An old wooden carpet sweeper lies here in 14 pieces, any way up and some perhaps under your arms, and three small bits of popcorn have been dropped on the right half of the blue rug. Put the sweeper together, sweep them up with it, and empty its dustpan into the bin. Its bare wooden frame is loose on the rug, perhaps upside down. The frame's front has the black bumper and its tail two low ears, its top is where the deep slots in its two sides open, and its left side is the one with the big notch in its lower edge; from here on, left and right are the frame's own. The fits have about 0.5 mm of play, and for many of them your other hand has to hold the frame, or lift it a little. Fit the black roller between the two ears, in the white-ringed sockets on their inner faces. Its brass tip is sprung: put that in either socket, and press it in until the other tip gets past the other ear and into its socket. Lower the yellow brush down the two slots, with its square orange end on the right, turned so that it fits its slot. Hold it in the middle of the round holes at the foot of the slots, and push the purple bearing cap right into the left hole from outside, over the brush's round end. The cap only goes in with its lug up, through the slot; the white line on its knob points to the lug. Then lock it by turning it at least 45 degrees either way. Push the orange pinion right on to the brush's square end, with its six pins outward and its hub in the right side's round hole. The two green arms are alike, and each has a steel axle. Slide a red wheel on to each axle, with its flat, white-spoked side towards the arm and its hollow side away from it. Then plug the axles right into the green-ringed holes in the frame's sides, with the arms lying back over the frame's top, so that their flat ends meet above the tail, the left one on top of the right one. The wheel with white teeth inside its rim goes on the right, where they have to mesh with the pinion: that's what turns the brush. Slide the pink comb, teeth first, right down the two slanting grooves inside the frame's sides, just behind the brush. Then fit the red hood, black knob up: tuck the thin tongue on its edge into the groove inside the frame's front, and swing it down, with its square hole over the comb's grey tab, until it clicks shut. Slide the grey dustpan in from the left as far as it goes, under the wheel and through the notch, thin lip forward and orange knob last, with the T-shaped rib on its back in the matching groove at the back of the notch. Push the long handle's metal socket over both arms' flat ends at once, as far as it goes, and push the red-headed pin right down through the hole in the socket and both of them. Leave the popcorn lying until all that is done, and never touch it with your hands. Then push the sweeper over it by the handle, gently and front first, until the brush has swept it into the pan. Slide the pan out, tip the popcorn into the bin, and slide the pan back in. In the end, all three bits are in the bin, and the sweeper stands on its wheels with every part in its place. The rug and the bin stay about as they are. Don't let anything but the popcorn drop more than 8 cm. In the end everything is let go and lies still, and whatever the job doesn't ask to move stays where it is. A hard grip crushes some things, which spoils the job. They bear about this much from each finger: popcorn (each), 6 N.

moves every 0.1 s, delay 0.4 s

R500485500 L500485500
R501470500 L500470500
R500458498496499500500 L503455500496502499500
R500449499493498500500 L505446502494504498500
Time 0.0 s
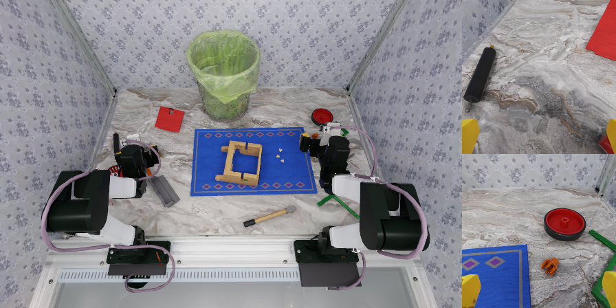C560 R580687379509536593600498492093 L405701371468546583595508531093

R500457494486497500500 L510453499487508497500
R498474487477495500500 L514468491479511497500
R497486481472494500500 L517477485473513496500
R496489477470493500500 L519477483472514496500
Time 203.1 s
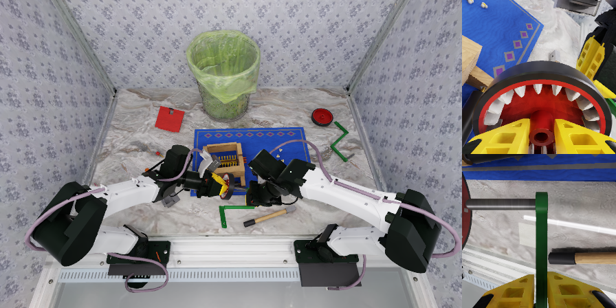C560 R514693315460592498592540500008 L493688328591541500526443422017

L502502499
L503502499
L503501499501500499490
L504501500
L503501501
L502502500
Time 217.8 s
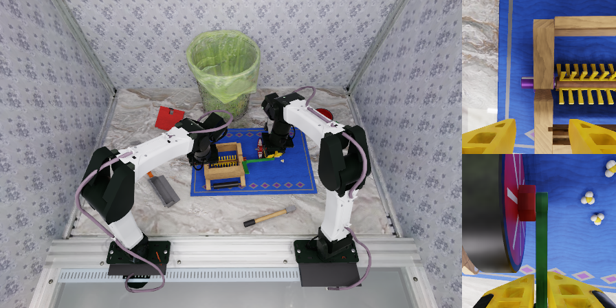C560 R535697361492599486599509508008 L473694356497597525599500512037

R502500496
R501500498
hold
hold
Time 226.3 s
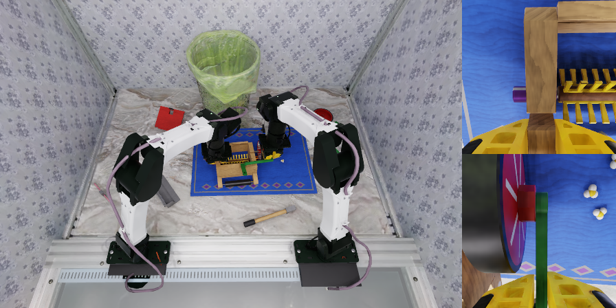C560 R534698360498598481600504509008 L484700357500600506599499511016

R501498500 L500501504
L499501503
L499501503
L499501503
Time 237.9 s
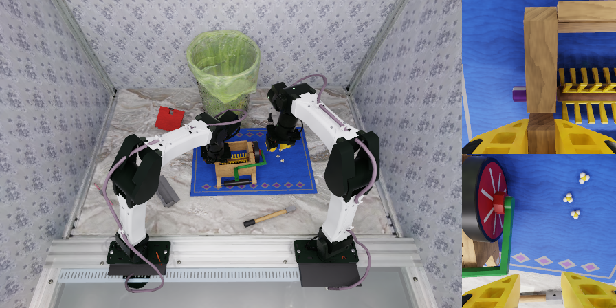C560 R540685362493600493599508514030 L483701358499599513599500511016

R546509506507488497500 L502502499503500499524
R546509506507488497500 L502501500501500500520
R545509506507488497500 L502499501
R545509506507488497500 L502498500
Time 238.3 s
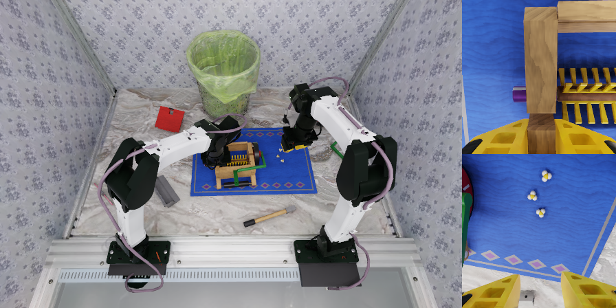C560 R553687363492600497598509520030 L483703357499598520600499510017

R544509506507488498500 L502497500
R543510505507488498500 L502493499
R541510505507488499500 L501488498
R540511505506488499500 L500474495
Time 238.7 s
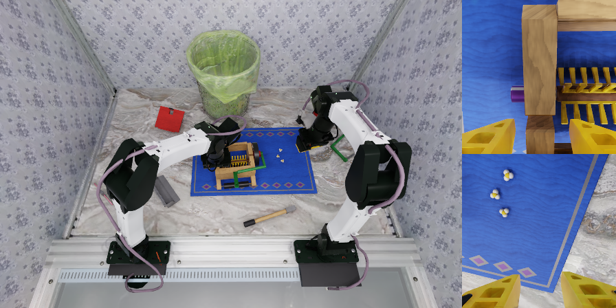C560 R567689365491600503596508527030 L483703357500598521599498511038

R540511505506488500500 L500459493
R539513505506488500500 L510453487500501494500
R539516504505488500500 L518456481498502490500
R538520503504488500500 L526468476494504485500
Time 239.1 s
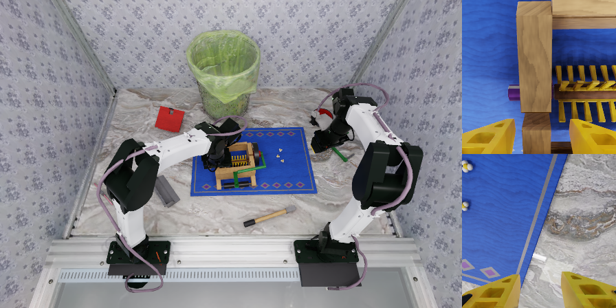C560 R580691366491599508594506534030 L484703356500598521599498510038

R538524503503488501500 L531476475492505481500
R539530503502488501500 L528480482492504480500
R539533504502488502500 L524480489493503479500
R538531506503488501500 L521481495494503480500
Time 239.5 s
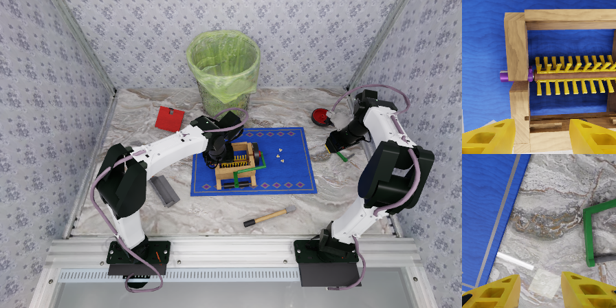C560 R593691368489598516591503541030 L489691354508597523599490509039

R526534508503490501500 L522482497494504477495
R516536510503492500500 L523482498493504475495
R506528510502494499500 L524479500493505472495
R503522504500496500500 L526475502494505470500
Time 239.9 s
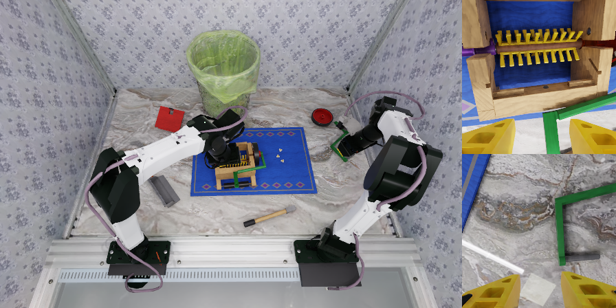C560 R605697368486597518588504547030 L496686349526595516596473507039

R501518499498497501500 L526473503495506469500
R499517497497498501500 L526471503495506469500
R499518495497498501500 L525470505495506468500
R499518495496499501500 L524468506495507468500
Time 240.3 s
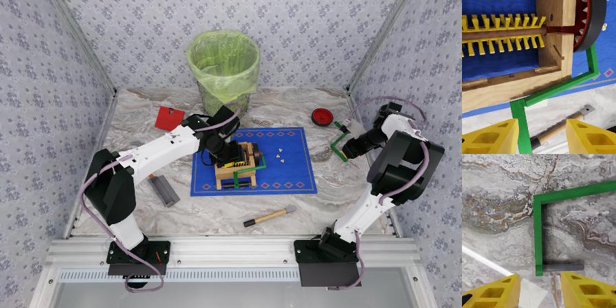C560 R611703371486596522585501552030 L502683347546589508588454507033

R499516494496499501500 L522467507496507467500
R500510496 L521466508496507467500
R501504498 L519468509496507467500
L517467510496508467500
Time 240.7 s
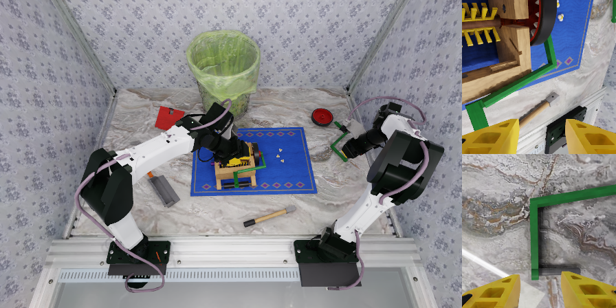C560 R611704372485596523585500553030 L508679348567574500574433509033

L514469513496508468500
L511473515496508470500
L507481516496507474500
L502487515497507479500
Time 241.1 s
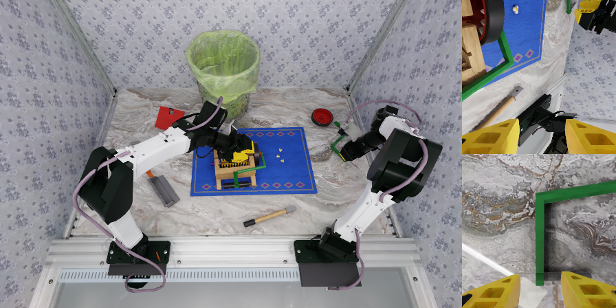C560 R610707371484597520584503554030 L514672350585553494553416512033

L499489513499506483500
L499491510501505488500
L498495508501504490500
L497498509500504492500
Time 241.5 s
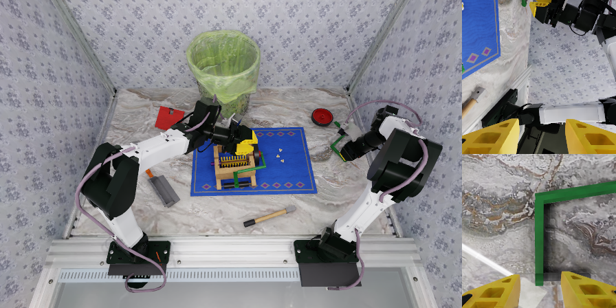C560 R611707371484597520584502554030 L517665354595528490530406515033

L495501511499504492500
L494503513499503492500
L495503511499503493500
L496504507500502495500
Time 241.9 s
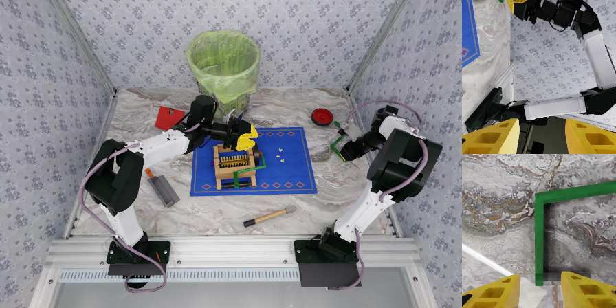C560 R611707371484597520584502554030 L517661356598517487519403515033

L497505505501502497500
L497506504
L496508504
L496509505
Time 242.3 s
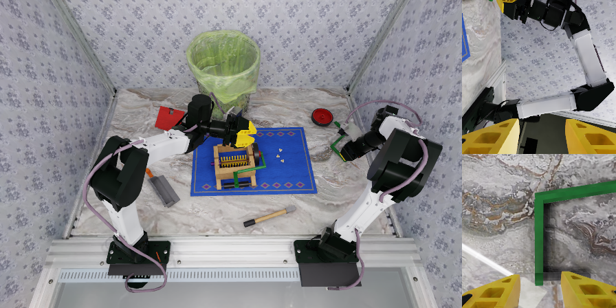C560 R611707371484597520584502554030 L516659359598510485513402517033

L497509504
L498507503
L500503500
hold
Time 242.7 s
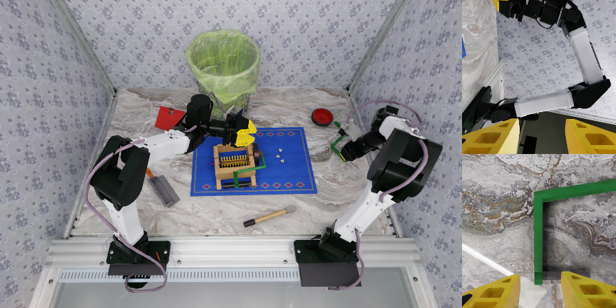C560 R611707371485597520584502554030 L516659359598509484511402516033

hold
hold
hold
R499507501501500501500
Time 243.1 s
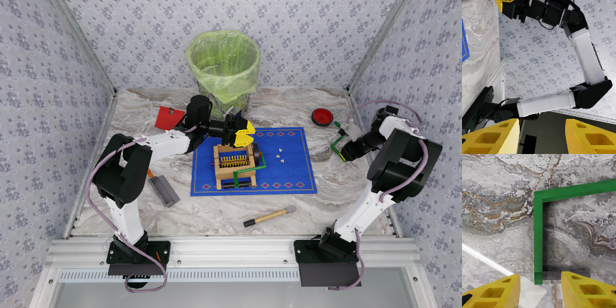C560 R611707371485597520584502554030 L515661360598508484511402516033

R498512501
R497516502501500502500
R497511503
R497507506503500502500
R496505507503499501500
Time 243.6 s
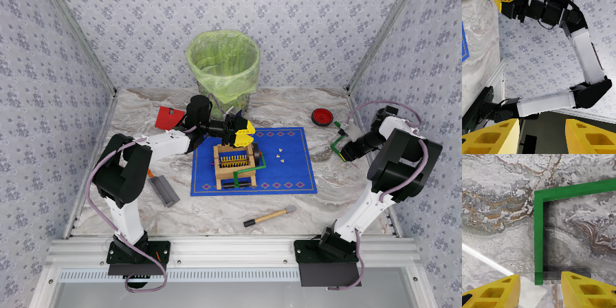C560 R611708370485597520584502554030 L515661360598508484511402516033

R495506507503499502500
R493507507502499502500
R492506506502499502500
R492504506502499502500
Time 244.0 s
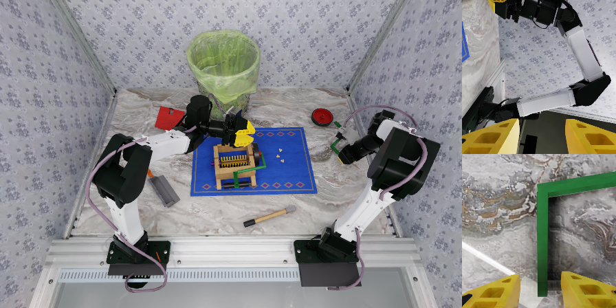C560 R611712370484597519584503554030 L515661360598508484511402516033

R493504506502499502500
R493502506502499502494
R493501505502499502494
R492500504
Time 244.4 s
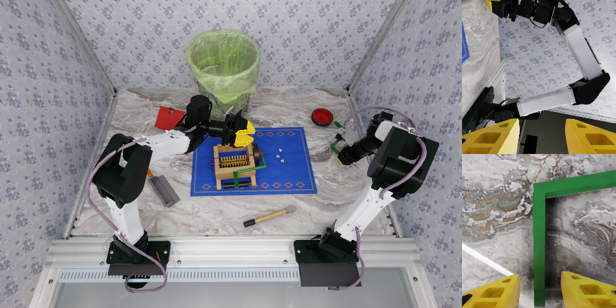C560 R611715370484597519584503554030 L515661360598508484511402516033

R492499504
R492499504
R493498504
R493498504501499502493
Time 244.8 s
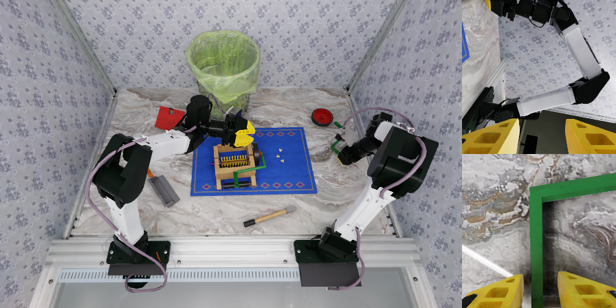C560 R611716371485597520584503554025 L515661360598508484511402516033

R494499504501499502493
R495499503
R497499502
R499499501
hold
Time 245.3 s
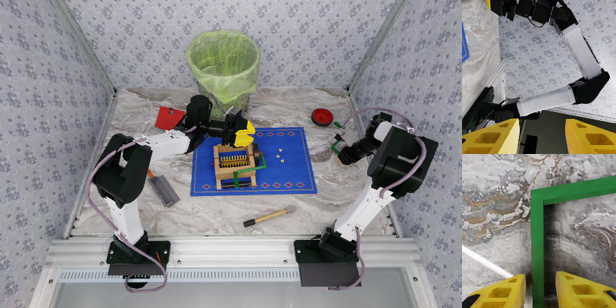C560 R610716371484597520584503554020 L515661360598508484511402516033

R500499501500501500481
R500499501500501500481
R500499501500500500494
R501499501500500500493
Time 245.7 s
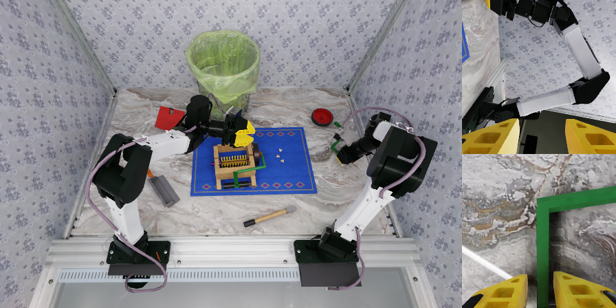C560 R609716371483596521584504555019 L515661360598508484511402516033

R501499501501500499493
hold
hold
hold
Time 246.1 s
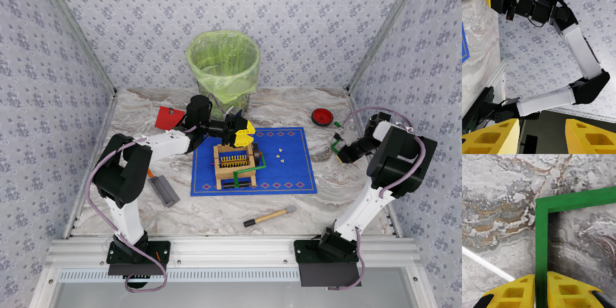C560 R609716372482596521584504554007 L515661360598508484511402516033

hold
R500486500
R499472500
R492465501506496500493
R485458501511492500493
R477457501518488500493
R470463498521484500493
R468470499523482500493
R470472505526481499493
R471470508529481499493
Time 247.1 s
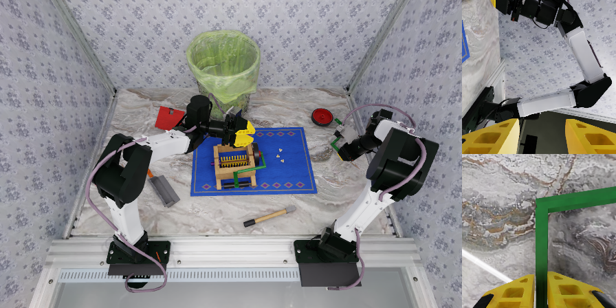C560 R607710372482595525583501556008 L515661360598508484511402516033

R471467510530480498493
R471466511531480498493
R471465512531480498493
R470465511531480498493
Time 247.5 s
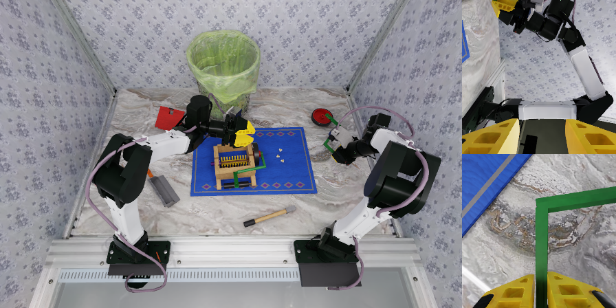C560 R597704368475590536574493567008 L515661360598508484511402516033

R470465510532480498493
R469464509532480498493
R469464508532480498493
R469463508533480498493
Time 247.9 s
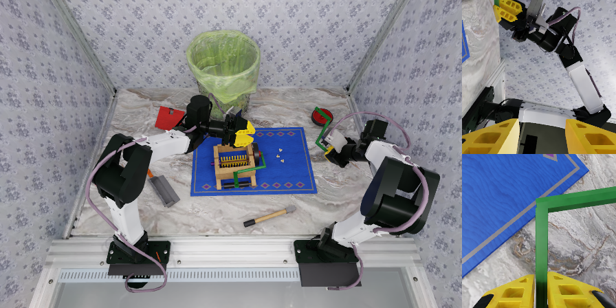C560 R587699367468580551563478575008 L515661360598508484511402516033

R468462507533481499493
R468462506533481499493
R468461506533481498493
R468460506534481498493
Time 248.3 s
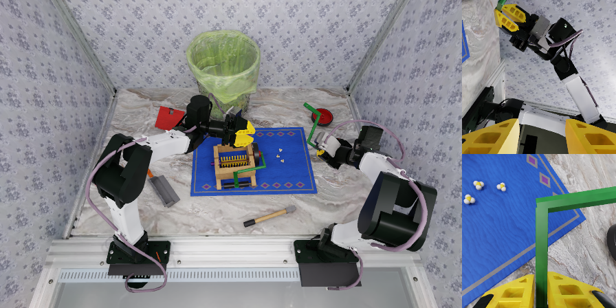C560 R578693367458567561550461577008 L515661360598508484511402516033

R468459505534481498493
R468459503534481498493
R469458502535481498493
R469458501535481498493
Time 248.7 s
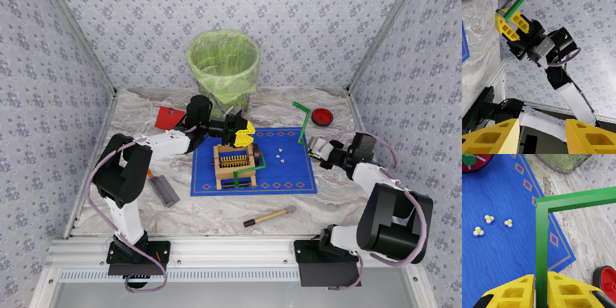C560 R568688367446551567539445574008 L515661360598508484511402516033

R469458500535481498493
R468460499535482498493
R468464498533482499493
R469467497532483500493
